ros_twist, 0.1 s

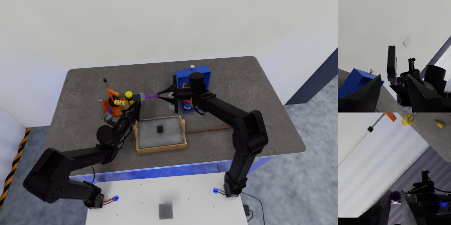R 386 -6 250, 15 98 -16, -73 0 -69, 13. L 333 89 265, 76 -59 29, -60 -47 65, 33. Camera -127 -16 881, 55 -4 -83, -8 -100 -1

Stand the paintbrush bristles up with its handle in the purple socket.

right_twist: {linear: {x: 0.000, y: 0.000, z: 0.000}, angular: {x: 0.00, y: 0.00, z: 0.00}}
right_gripper: {position: 0.000}
left_twist: {linear: {x: 0.044, y: -0.029, z: 0.014}, angular: {x: 0.02, y: -0.02, z: -0.03}}
left_gripper: {position: 0.034}
